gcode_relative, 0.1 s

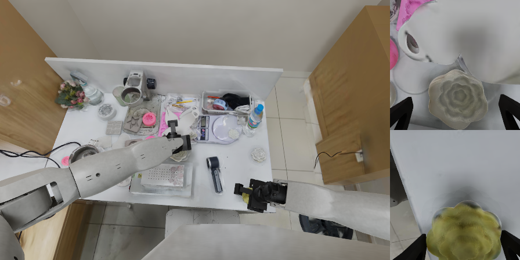R 229 -190 44, 2 14 -99, 97 -23 -1, 77. L 453 147 81, 30 5 -95, 14 -99 -1, 89. Base. Head 0 66. Camera 160 60 935, 40 0 -92, 1 -100 1

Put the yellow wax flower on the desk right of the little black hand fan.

T1 G91 G1 X-0.9 Y0.7 Z-2.4 A0.0 B0.0 C0.0 S36.2
T2 G91 G1 X-0.6 Y0.7 Z-2.5 A0.1 B0.2 C0.1 S89.4
